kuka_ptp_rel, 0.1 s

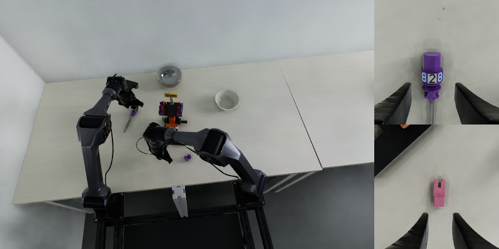R joints 64 124 -92 2 61 109, 201 76 54, -2 2 -100, -76 -65 0, 23. L joints -11 132 -107 -4 63 17, 480 213 60, 9 -7 -99, -42 -91 2, 46. Camera -156 -33 998, 47 -3 -88, -9 -100 -1

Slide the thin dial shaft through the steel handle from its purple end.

L: PTP_REL {A1 -0.02, A2 -0.06, A3 0.14, A4 0.05, A5 -0.12, A6 -0.11}
L: GRIP(46.9)
